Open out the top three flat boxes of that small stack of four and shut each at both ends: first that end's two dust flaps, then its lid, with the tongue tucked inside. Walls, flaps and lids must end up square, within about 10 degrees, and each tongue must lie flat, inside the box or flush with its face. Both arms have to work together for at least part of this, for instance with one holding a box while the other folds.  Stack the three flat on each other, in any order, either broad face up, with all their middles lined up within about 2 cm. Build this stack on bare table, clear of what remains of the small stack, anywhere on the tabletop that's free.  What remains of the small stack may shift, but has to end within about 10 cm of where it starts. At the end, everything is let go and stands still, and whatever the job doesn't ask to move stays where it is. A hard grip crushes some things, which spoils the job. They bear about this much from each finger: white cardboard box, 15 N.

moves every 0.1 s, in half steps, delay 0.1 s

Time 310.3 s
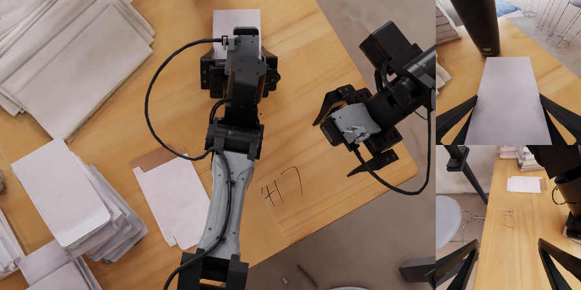C578 R548783312443572461447504585098 L511803362498557582600502501086

L501492501500500500512
L501490501500500500507
L502488504
L502486504
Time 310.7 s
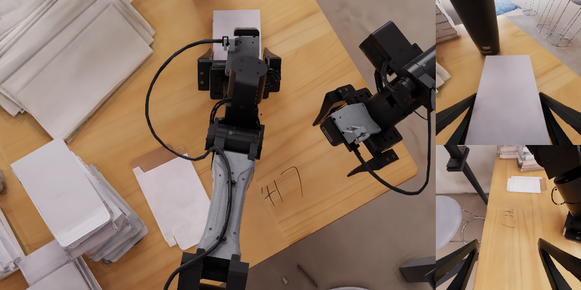C578 R548783312443572461447504585098 L511804362498558581600502501097

L499486504
L499452507510500498500
L500416508514500497500
L500394508518500498500
L500372511523500496500
L500358508524500495500
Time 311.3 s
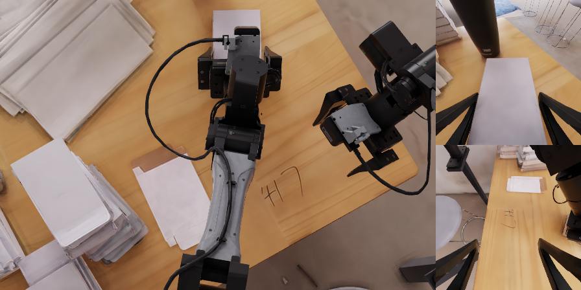C578 R548783312443572461447504585098 L511798362498556583600501501097

L500358506524500495500
L500372492518500498500
L502384477513500498500
L503398450510500498500
